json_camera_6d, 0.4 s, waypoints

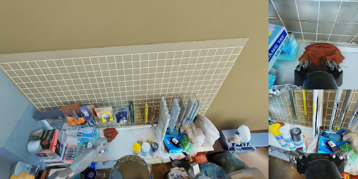R 310 486 1033, -27 -15 95, 93 -29 22, 104. L -273 448 1337, -6 11 99, 99 -14 8, 42. Camera 1283, -3 -70 -71
{"right": {"position": [0.310, 0.486, 1.033], "rotation": [-0.239, -0.947, -0.214, 0.932, -0.285, 0.225], "gripper": 0.104}, "left": {"position": [-0.273, 0.448, 1.337], "rotation": [-0.143, -0.984, 0.105, 0.988, -0.135, 0.077], "gripper": 0.042}}

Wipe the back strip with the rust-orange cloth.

{"right": {"position": [0.310, 0.486, 1.033], "rotation": [-0.239, -0.947, -0.214, 0.932, -0.285, 0.225], "gripper": 0.104}, "left": {"position": [-0.290, 0.445, 1.336], "rotation": [-0.149, -0.984, 0.098, 0.986, -0.140, 0.087], "gripper": 0.000}}
